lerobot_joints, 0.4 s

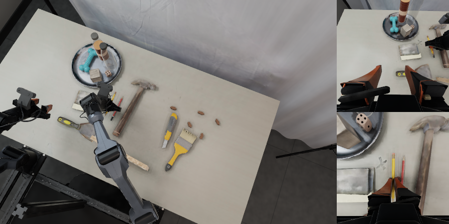R joints 42 139 -118 -12 63 50, 377 74 43, 29 0 -96, 7 -100 2, 6. L joints -2 54 -32 -2 37 2, 240 295 163, 60 -1 -80, -1 -100 0, 60. Camera 117 -346 1242, 27 12 -96, 40 -92 0
{"right_j1.pos": 42.3, "right_j2.pos": 139.4, "right_j3.pos": -117.6, "right_j4.pos": -11.7, "right_j5.pos": 63.0, "right_j6.pos": 50.1, "right_grip.pos": 6, "left_j1.pos": -1.5, "left_j2.pos": 53.7, "left_j3.pos": -31.8, "left_j4.pos": -2.5, "left_j5.pos": 37.2, "left_j6.pos": 2.3, "left_grip.pos": 60}

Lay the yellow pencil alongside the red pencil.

{"right_j1.pos": 43.1, "right_j2.pos": 141.7, "right_j3.pos": -116.2, "right_j4.pos": -13.3, "right_j5.pos": 59.8, "right_j6.pos": 54.7, "right_grip.pos": 0, "left_j1.pos": -1.5, "left_j2.pos": 53.7, "left_j3.pos": -31.8, "left_j4.pos": -2.5, "left_j5.pos": 37.2, "left_j6.pos": 2.3, "left_grip.pos": 60}
